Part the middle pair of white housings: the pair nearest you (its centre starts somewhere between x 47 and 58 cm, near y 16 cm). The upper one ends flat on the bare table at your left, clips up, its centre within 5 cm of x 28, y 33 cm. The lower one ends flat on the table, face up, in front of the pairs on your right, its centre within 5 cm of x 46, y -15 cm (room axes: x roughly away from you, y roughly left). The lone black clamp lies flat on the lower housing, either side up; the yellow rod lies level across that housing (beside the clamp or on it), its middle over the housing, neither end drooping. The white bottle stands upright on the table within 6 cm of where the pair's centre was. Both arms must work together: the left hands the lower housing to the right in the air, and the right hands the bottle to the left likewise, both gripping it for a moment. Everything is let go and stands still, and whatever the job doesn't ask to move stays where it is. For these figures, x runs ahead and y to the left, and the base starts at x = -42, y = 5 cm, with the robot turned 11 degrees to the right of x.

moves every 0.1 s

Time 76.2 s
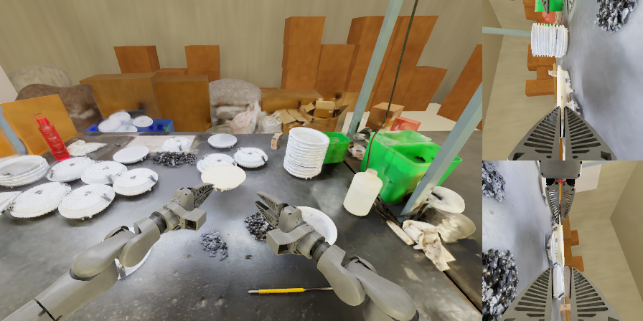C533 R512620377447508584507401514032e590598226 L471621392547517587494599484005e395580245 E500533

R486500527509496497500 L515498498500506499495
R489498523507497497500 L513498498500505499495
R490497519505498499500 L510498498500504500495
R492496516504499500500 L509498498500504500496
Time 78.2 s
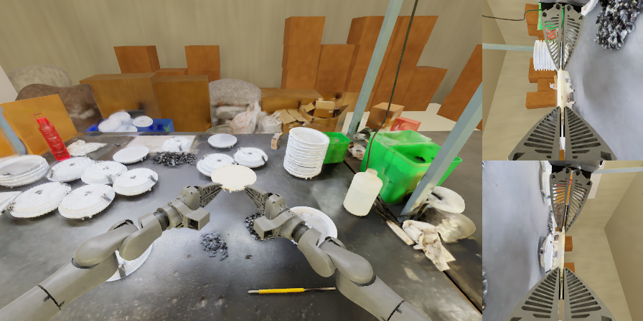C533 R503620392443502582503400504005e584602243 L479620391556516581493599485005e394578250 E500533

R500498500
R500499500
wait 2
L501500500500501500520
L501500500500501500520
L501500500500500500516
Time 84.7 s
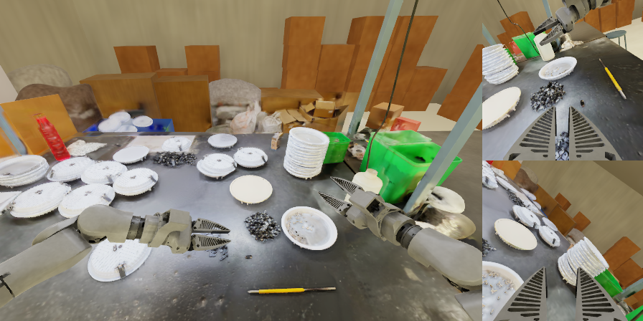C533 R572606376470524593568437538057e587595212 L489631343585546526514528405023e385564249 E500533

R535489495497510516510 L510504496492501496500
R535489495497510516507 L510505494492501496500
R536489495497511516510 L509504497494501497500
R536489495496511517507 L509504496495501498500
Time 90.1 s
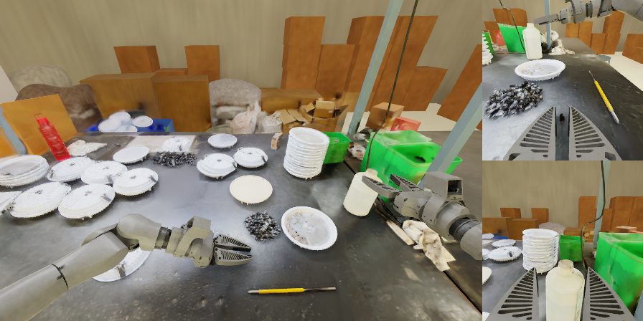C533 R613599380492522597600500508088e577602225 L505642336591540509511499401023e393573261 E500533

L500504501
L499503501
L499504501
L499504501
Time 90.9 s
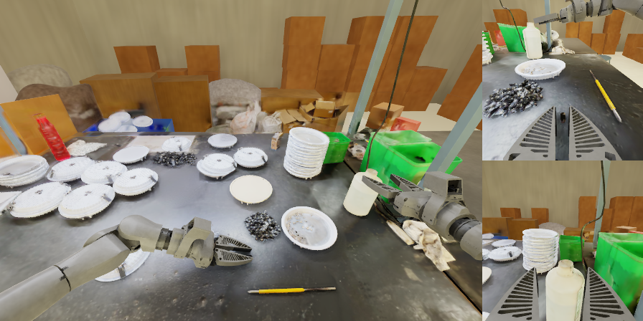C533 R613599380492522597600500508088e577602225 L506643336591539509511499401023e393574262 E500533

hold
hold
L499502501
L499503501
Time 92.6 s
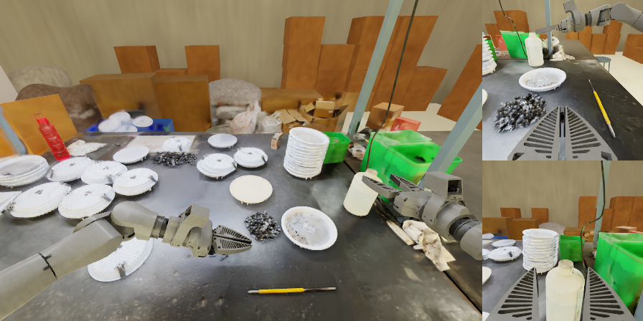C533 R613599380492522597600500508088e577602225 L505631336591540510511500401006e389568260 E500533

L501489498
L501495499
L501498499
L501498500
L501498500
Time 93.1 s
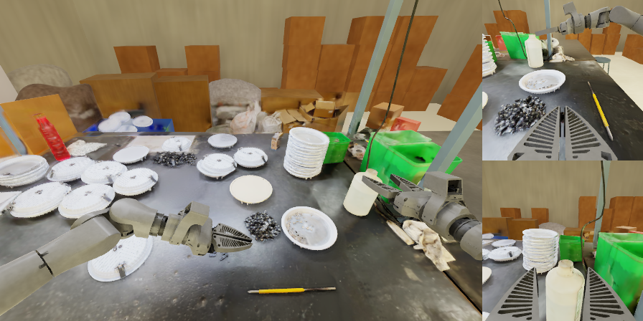C533 R613599380492522597600500508088e577602226 L505629336591540510511500401006e389567260 E500533

hold
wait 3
R501503507500501500500 L500500509500497499494
R503505513500503500500 L500500518500494499494
R503508521500504500500 L499500527499490500494
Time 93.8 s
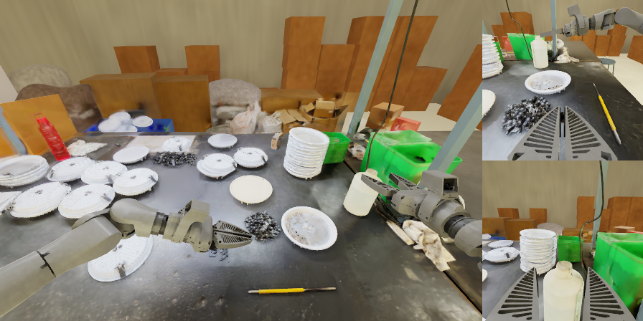C533 R614600383494521598600500506088e577602228 L505629341591539515517500401006e389568260 E500533

R504509525500504500500 L499500532499489500494
R502507525500502500489 L500500533500488500494
R501504524500501500489 L500499535500488500494
R500502520500501499489 L501499534500489500494
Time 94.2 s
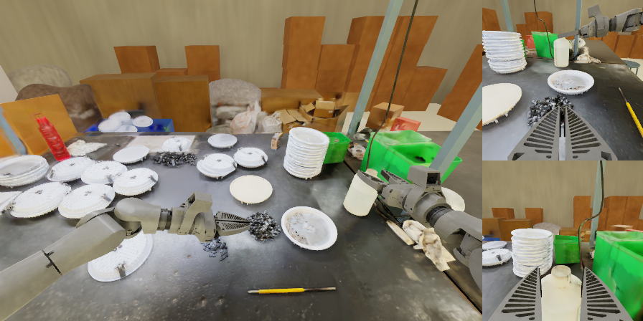C533 R615603392497521598600500503075e576604235 L505629355587540530533499406006e391570260 E500533

R500502517 L501498535500488500494
R500502510499500500460 L501498536500488499494
R500502504499500500460 L501498534500488499494e512516502
R499503501500500500460 L500498535500488500494e513516502
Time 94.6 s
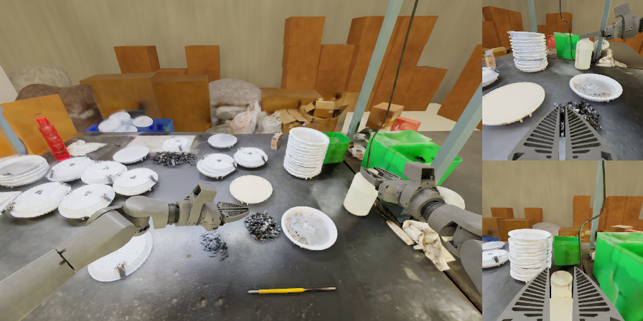C533 R615602395498522598600500502040e577604239 L504629369580539545549499413006e394575261 E500533

R499503500500500500460 L501499534500488500494
R498503500500500500461 L501499536501488500494
R498503500499500500461 L501498536501489500494
R498503500 L500499535500489500494
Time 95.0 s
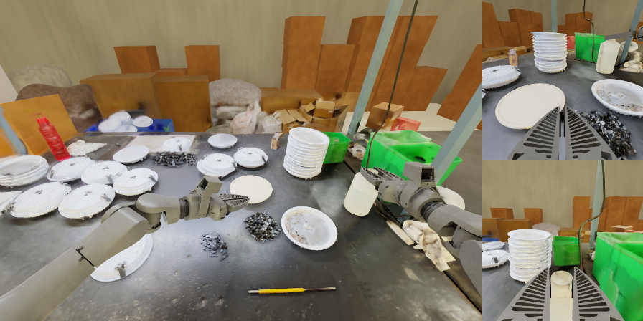C533 R615602395498521598600500502040e577604239 L504629383572539558563499422006e399580264 E500533

R499503500 L500499536500488500494
R499494500 L501499532500489500494
R499486500 L501499528500491500494
R500474500 L500500523501493500494
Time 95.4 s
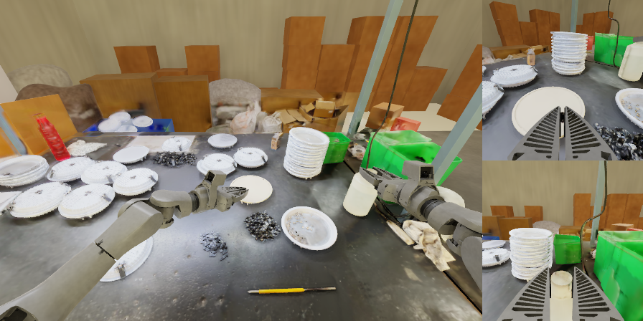C533 R614601395497524597600501503040e578604240 L504629395563539567574498432006e405584267 E500533

R502465501 L500501518501495500494
R502469501 L501501512500497501494
R501475501 L501501511500497501494
R502477501 L500503511501496500494e510507502
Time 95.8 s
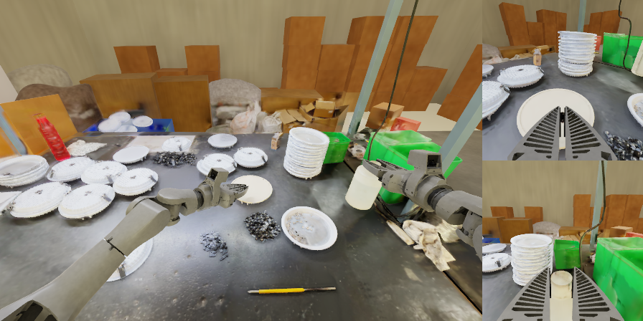C533 R614593395497524597600501503040e580603242 L504629399559539571577498437006e408586270 E500533

R502480501 L500503507e508506500
R502487501 L500504505
R502491500 L499505506500498501494
R502492500 L500505505
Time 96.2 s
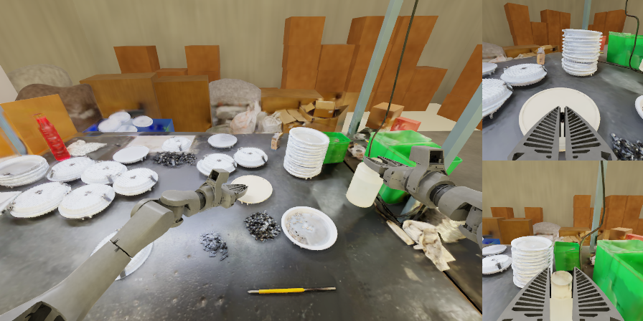C533 R614591395497524597600500503040e580603243 L504631401557539572579498439006e410587270 E500533

R502492500 L501505502
R502493500 L500505502
R502493500 L501504501
R502494501 L501504501
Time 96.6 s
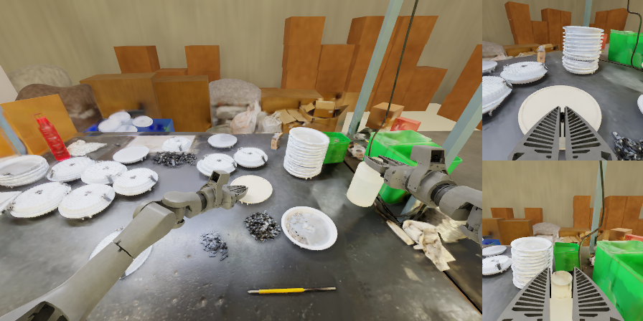C533 R615590395497523597600500502040e580603243 L504633402556540572579498439006e411588270 E500533

R501496501 L500504501
R500497500 L500505501
R500499500 L501505500
L501503500
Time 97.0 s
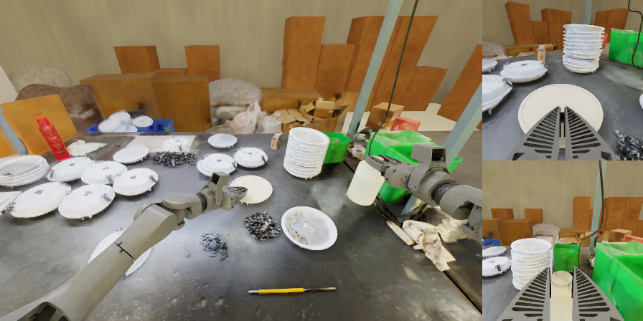C533 R615589395498522597600500502040e581603244 L504635402556540573579498439006e411588270 E500533

hold
hold
hold
R491501500500498500490 L501500500501501500518
R481500501500496500490 L501500500501501500518
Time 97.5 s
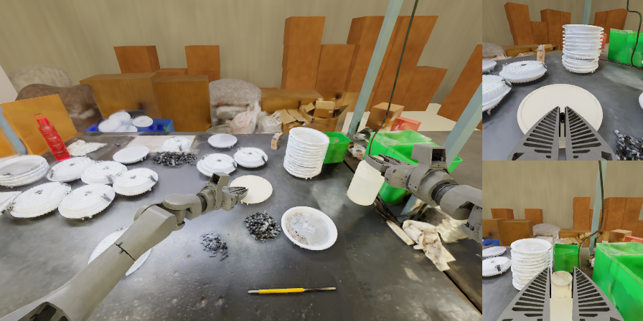C533 R614589395497522597600500503040e581603243 L504635402557539572579499439015e411588270 E500533

R467500501500494500490 L500500500500500500516
R459500502500492500490
R458501501500492500490 L498492497
R459501501500492500490 L496484495
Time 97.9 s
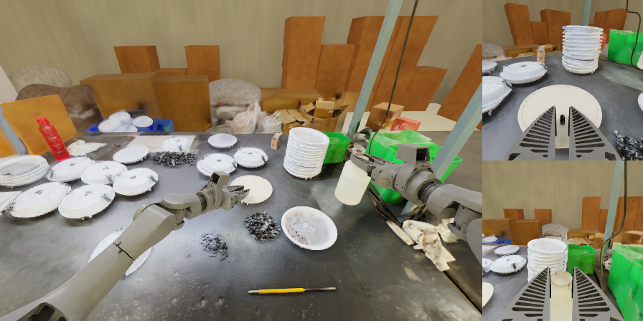C533 R600589396488522597599500512040e580603242 L504633401557539572579499439023e411588269 E500533

R458500501500492500490 L492477491
R458500501500493500490 L490473487
R458500501500493500490 L487476482502497499517
R460501501500493500490 L485481478503495498517
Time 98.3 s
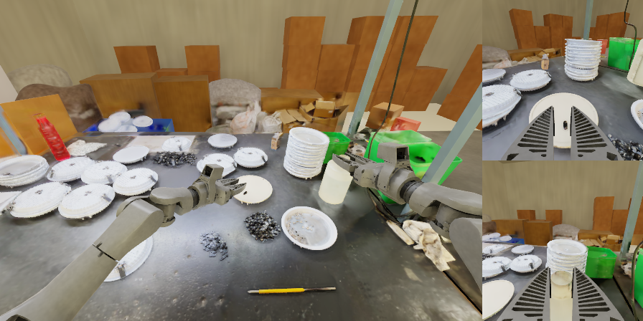C533 R584589396479522595598500521040e578603241 L499622397555537575581500441035e406587263 E500533

R461501501500493499490 L484488472503495497528
R461500501500493499490 L483489472504494497520
R462499502500493499490 L483491471504494496529
R462499502500493499490 L483491471503494496520
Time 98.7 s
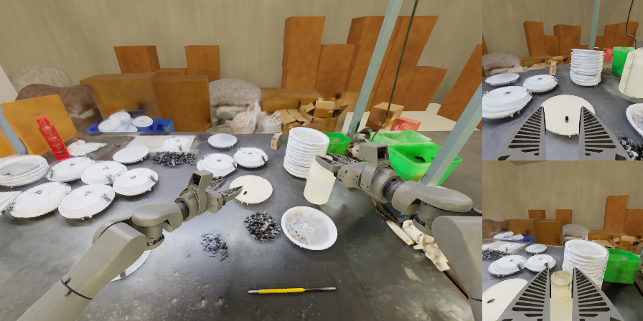C533 R569589397470522593595500531040e578604242 L491616388549530582586500449070e403588247 E500533

R461499502500493499490 L484492474503494497524
R461500501500493500490 L488493477503495497515e502501464
R462500501500493500490 L489494481503496498518
R462500501500493499490 L491495484502496498511
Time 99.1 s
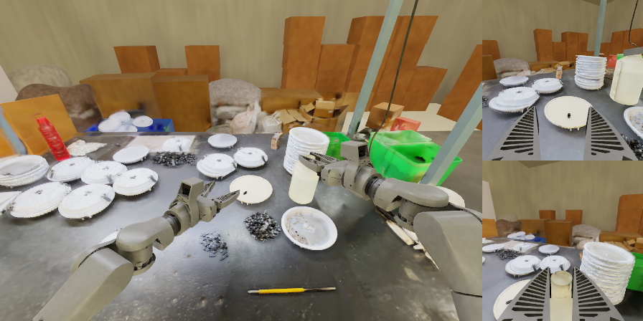C533 R554589397461521590592501539040e577604244 L486613380544525586589499455095e403588234 E500533

R462500502500493499490 L492495488502497498512
R462501502500493499490 L493495490502497499508
R462501502499493499490 L493496492501498499509
R462500501500493499490 L494496493501498499506
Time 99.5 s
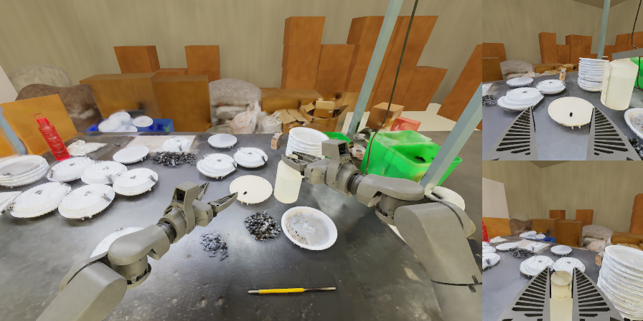C533 R539589397453522586588500548040e576604247 L483612376541522588591499458108e403587228 E500533

R462500502500493499490 L496496494501499499506
R462501502500493500490 L497496495501499499500
R463499502500493500490 L497496496501499499505
R463500502500493499490 L497497496
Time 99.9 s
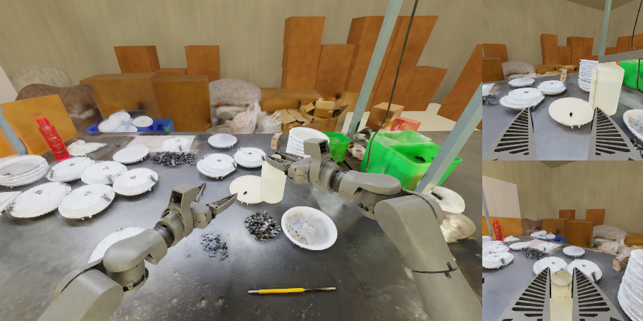C533 R524589398445522581583501556040e575604252 L482611374540521589591498459113e403586225 E500533

R462499502500493499490 L496497497501499500505
R462500502500493499490 L496497497501498500500
R462500501500493499490 L497496497501498499505
R462499501500493500490 L498496497
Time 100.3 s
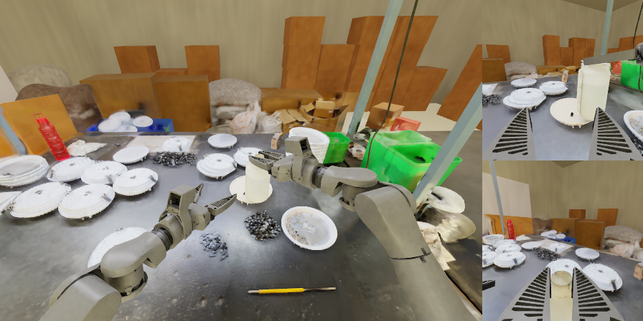C533 R509589398438522575577500564040e573603257 L481610373539520590592498461118e404586223 E500533

R464499502501493500490 L498497499
R466499502501494500490 L499498500
R471498502501495499490
R474498501500495499490
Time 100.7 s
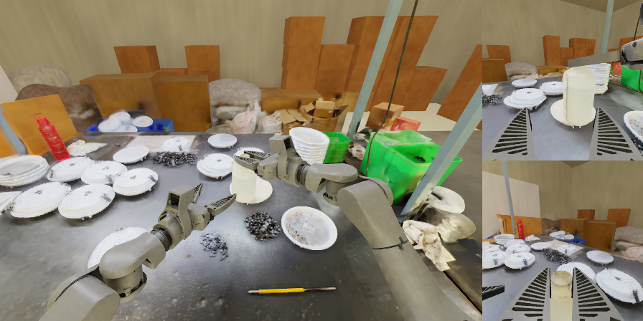C533 R497589399432522570572500569040e571602262 L481610373539520590592498461119e404586223 E500533

R479498501500496500490
R482499500500497500490
R484500500500497500490
R486499500501497499490
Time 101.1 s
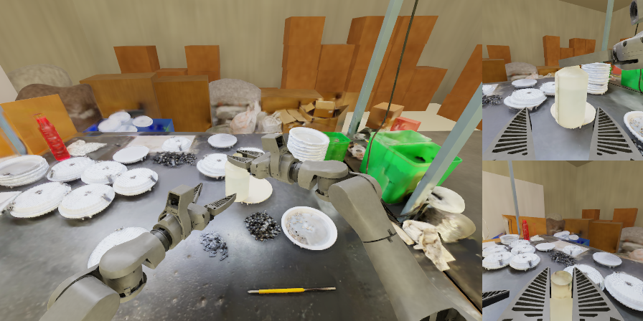C533 R491589399430522568569501572040e569602265 L480609373539520590592498461119e404586223 E500533

R489499500
R490499499500498500490
R491500499
R491500499
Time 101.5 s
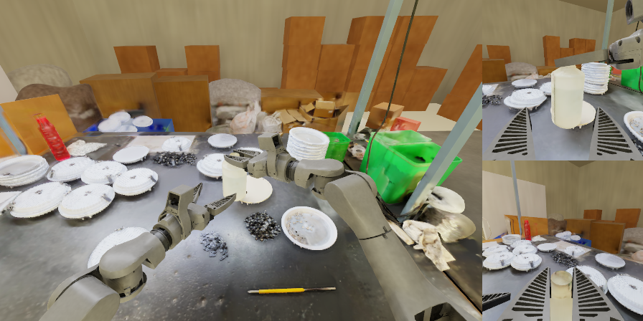C533 R488589399429522566568501573040e569601266 L480609373539520590592498461119e404586223 E500533

R491501499500498499490
R492501499
R492500499
R493501499500498500490
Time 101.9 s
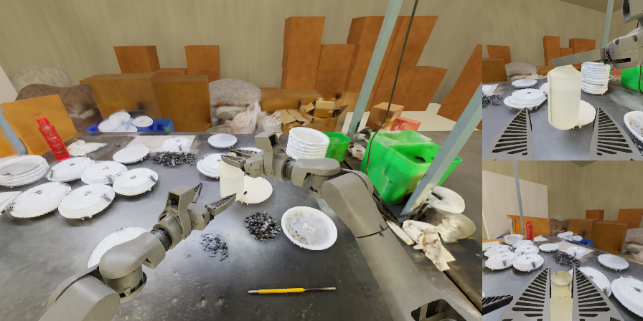C533 R486588399428522566567500574040e568601267 L480609373539520590592498461119e404586223 E500533

R495502500
R497501499
R497499498
R497500498
R497500498
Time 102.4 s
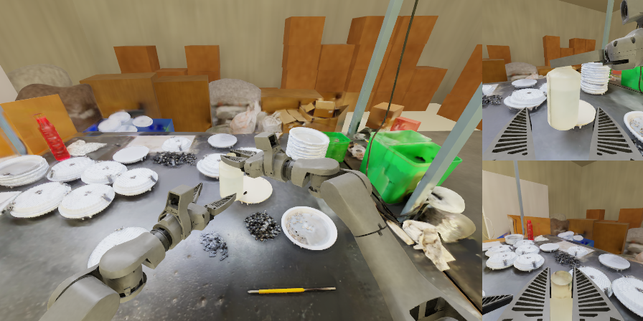C533 R485589399427522565567501575040e568601268 L480609373539520590592498461119e404586223 E500533

R497500499
R498500499
hold
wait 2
L503500507
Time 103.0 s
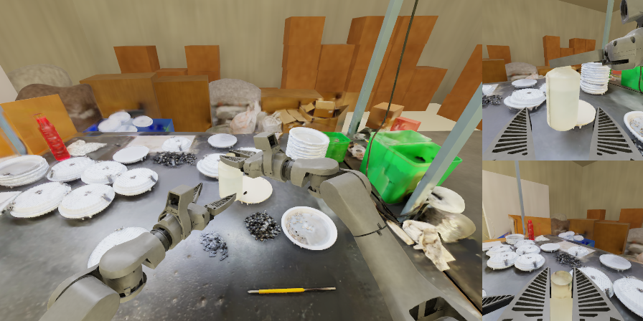C533 R485589399427522564566500575040e568601268 L481609373539520590592498461119e404586224 E500533

L507500514
L511501523
L513500528
L511499528
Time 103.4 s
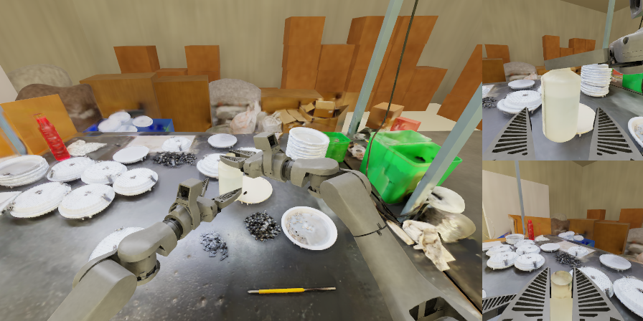C533 R485589399427522564566500575040e568601268 L486610381539520590592497461119e406590232 E500533

L508498525
L506499521
L506500518
L505501514
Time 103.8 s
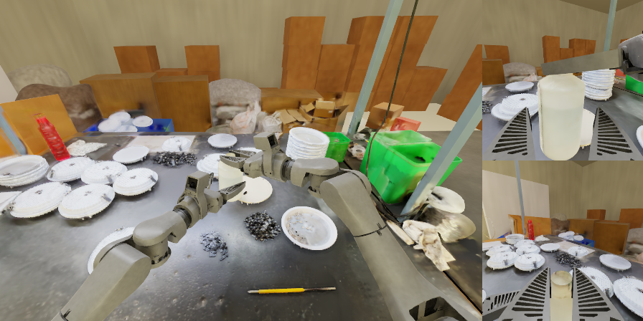C533 R485589399427522565566500575040e568601268 L489609388539519590592497461119e409592240 E500533

L504501512
L503501511
L502501509
L502501508
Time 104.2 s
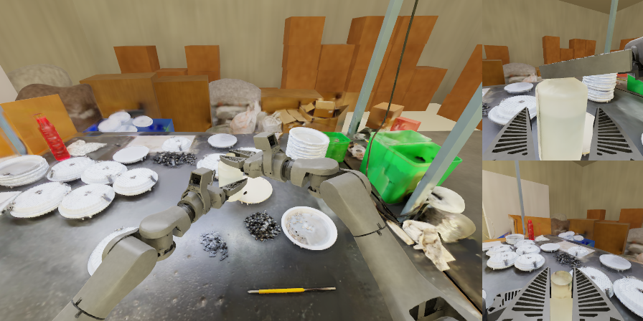C533 R485589399427522564566500575040e568601268 L490609392539519590592497461119e410593244 E500533

L502502506
L501502506
L501503505
L501503505
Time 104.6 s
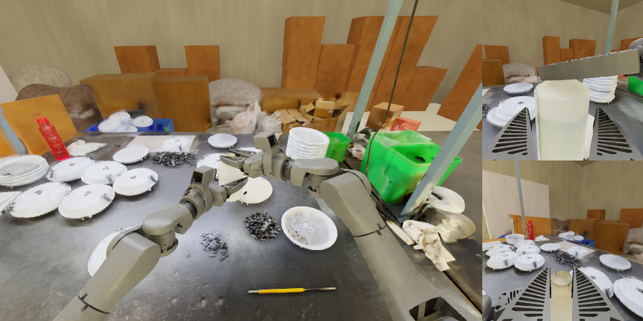C533 R485589399427522564566500575040e568601268 L491609394539519590592497461119e411594246 E500533

L502502504
L502502504
L501503505
L500503503500500501460
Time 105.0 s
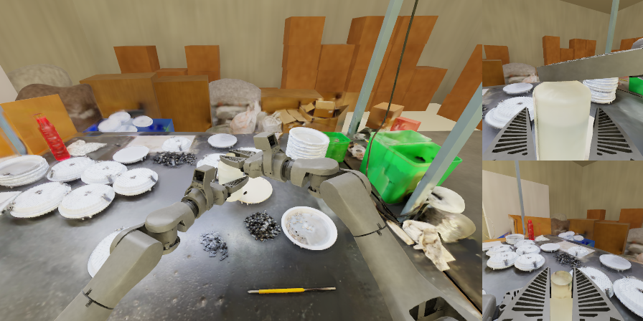C533 R485589399427522565566500575040e568601268 L491609395539519590592497461110e412594247 E500533

L500502501500500501460
L501502500500500501471
L501501500500500501474
L501501500500500501474
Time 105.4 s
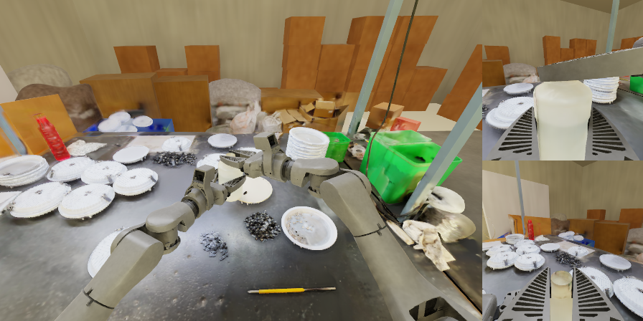C533 R485589399427522565566500575040e568601268 L491609396538519590592498461099e412594247 E500533

L501501500500500500474
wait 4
R500499500500500500533
R500499500500500500533
R500500500500500500530
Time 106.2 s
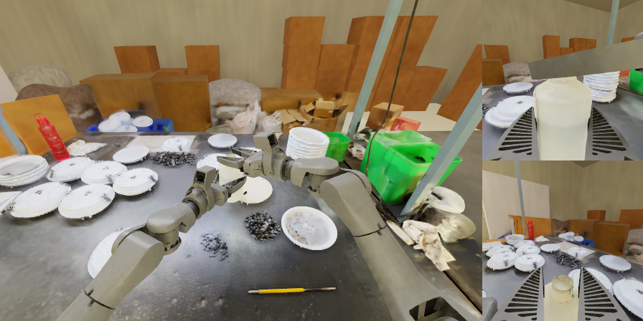C533 R484588399427522565566500575068e568601268 L492610395538520590592498461099e412594247 E500533

R501502500500501500506 L499498501
R501502500 L499498501
R501503500 L499498501
R501502501 L499498501
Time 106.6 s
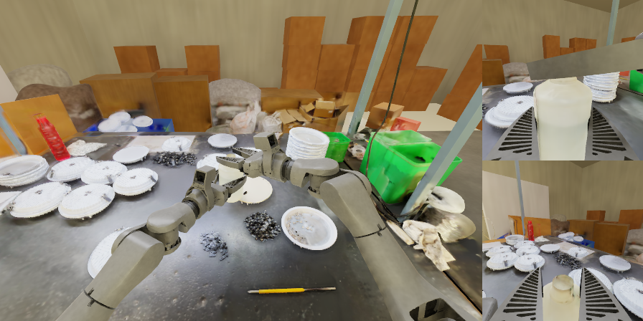C533 R484588399427521565566500575071e568601267 L492610395538520590592498461099e412594247 E500533

R507500495
R514499489
R524499482 L492499503500499500490
R526500475499499499500 L484500506500498500490
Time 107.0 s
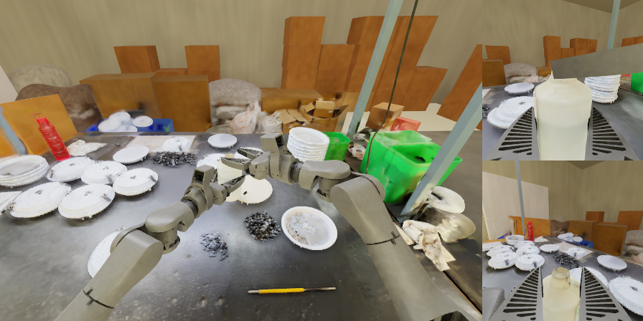C533 R490587394427521565567499575071e571602263 L489609397537519591593498462099e412594247 E500533

R525505472498497498500 L476502509500496500490
R523509471498496498500 L472503510500495500490
R520514470498495497495 L469503512500495500490
R518516469498494496495 L469504512499495499490
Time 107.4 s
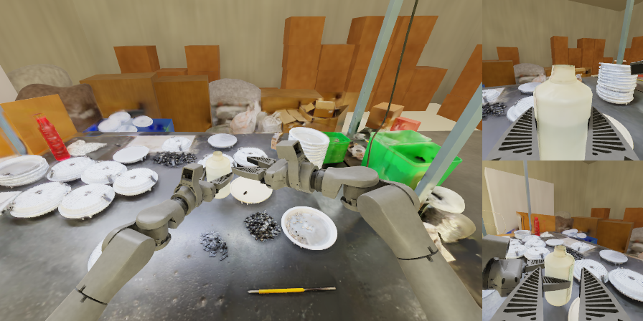C533 R499590383424525560562499578068e580602256 L477610401531519593595499469099e411593247 E500533

R517516470498494496493 L470503512499495499490
R517517470498493496500 L470502512500495499490
R516517469498493497494 L470502512500495500490
R516517470498493496500 L470502512500495500490
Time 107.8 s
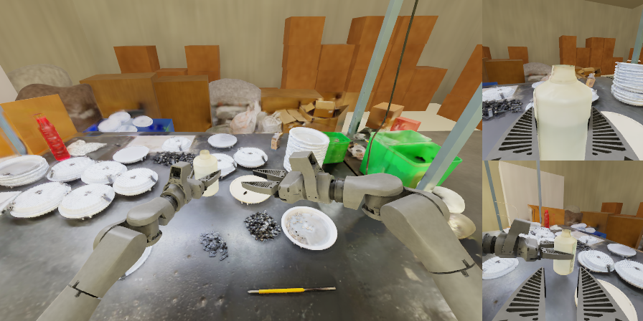C533 R505596371420530552554498584059e588600249 L465611406524519595597499476099e410593247 E500533

R515517469498493496494 L470501513500494499490
R516516470498493496500 L469501513500494499490e503502502
R516517469498493496495 L470501513500495499490
R516517469498493496500 L469501513500495500490
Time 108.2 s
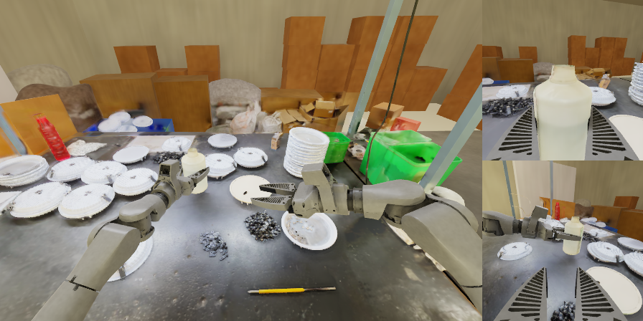C533 R511603359418536544546497589052e596597242 L452612411517519597599498483099e410593248 E500533

R516517469498493497494 L469501513500495500490
R517517470498494497500 L469500513500495500490
R517518470498494496494 L470502513500495499490
R516518469498493496500 L471503513500495499490
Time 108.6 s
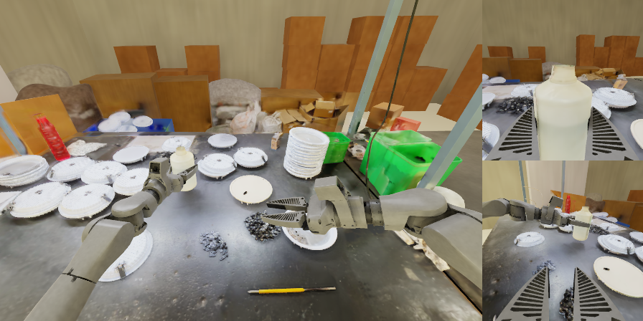C533 R516608349416540537539497592045e601595236 L441613415510520598599499490099e410592250 E500533

R517517470498493496495 L476509511500495499490
R517517470498493496500 L480514509500496499490
R517518470498493496494e521482485 L488520505
R518518471498494496500e524479485 L497523502
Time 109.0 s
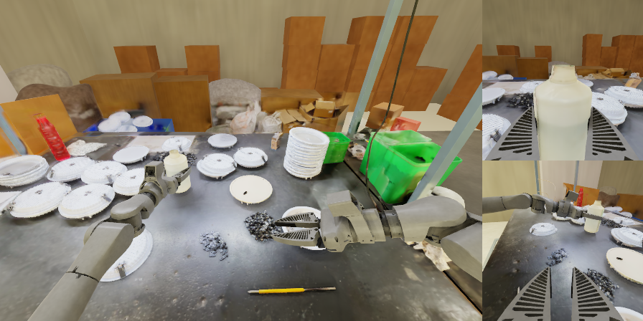C533 R523615336415545526528497596037e607589230 L433619419505520598600498495099e411593252 E500533

R518518470498494495494 L502517500
R517518469498493496500 L501510500
R517517469498493496495 L501505500
R518517471498493495500e521475490 L501506500
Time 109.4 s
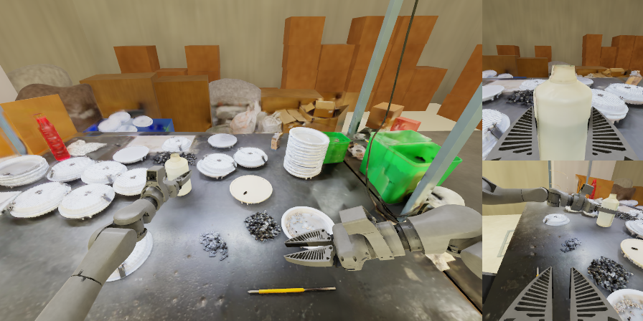C533 R529622324415550517519498598030e613583225 L433622419505519598600498495099e411593252 E500533

R516517473498494496495e524471492 L501505500
R515518475498494496500 L501505499
R511517480498495497500 L501505499499500501522
R508515485499495497500e513483501 L501505499499500501522
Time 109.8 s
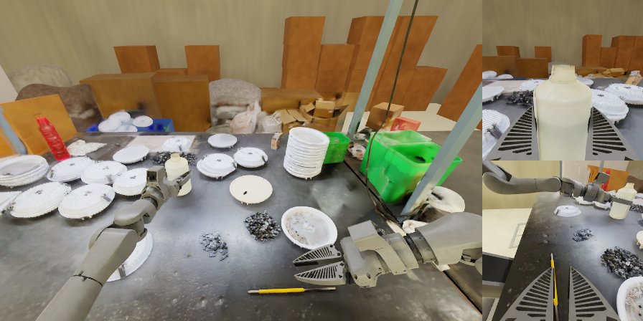C533 R534628316417554510511499599026e619576223 L433622419505519598600498495108e412593252 E500533

R505514490500496497500e515481504 L501505499499500500520
R502514491499497498500 L501505499
R499512495499498499500 L500500493
R498510499e508491508 L500494486
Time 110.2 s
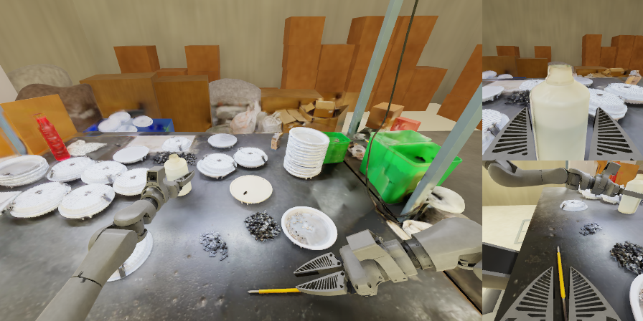C533 R534633312418556506507500600026e622572224 L433622418505519598600498495119e411593251 E500533

R499507503501499498500e510488510 L498488478
R500506500 L498486472
R499505500 L498486470
R499504502500499500500 L499489472
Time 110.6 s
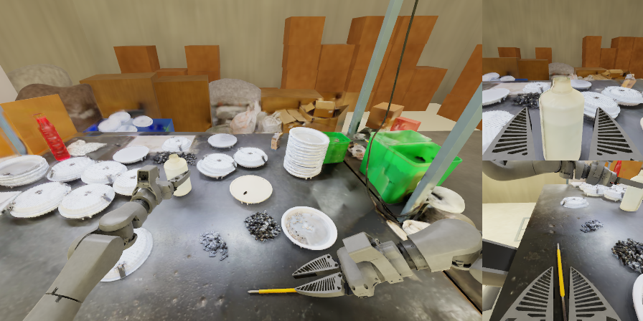C533 R534636312418558505506500600026e624569227 L432614408505518598600498495119e409592242 E500533

R500502502e505494507 L500494481e501500481
R501501502e505493506 L501496484e502501484
R500501500 L501495485
R499502499 L500495486
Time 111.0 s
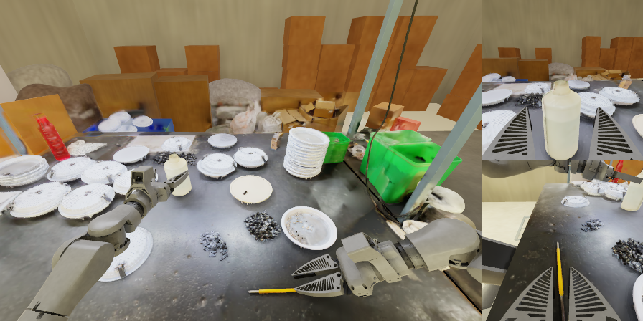C533 R534637313419558505505500600026e625568228 L432611403505519598600498495119e409592236 E500533

L500496488
R499500501 L500498490
R499501502 L500499492
R500501502 L499499493
